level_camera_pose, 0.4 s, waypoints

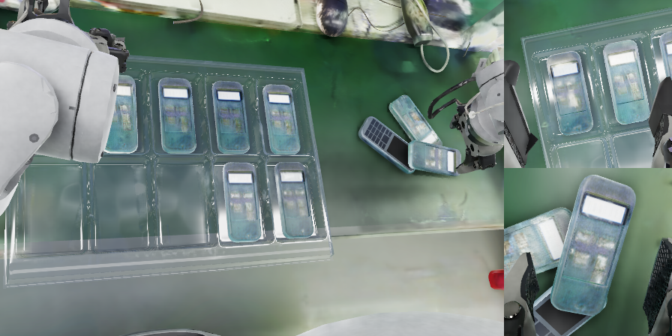R 610 618 315, 46 88 14, 29 0 -96, 73. L -31 498 317, 4 73 68, 100 0 -6, 77. Camera 704, 31 89 33, 94 -33 0
R653655329546588514529500404073 L492624329504573568600500494077

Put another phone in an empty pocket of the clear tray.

R652663328514598515509513401074 L492624329504573568600500494076
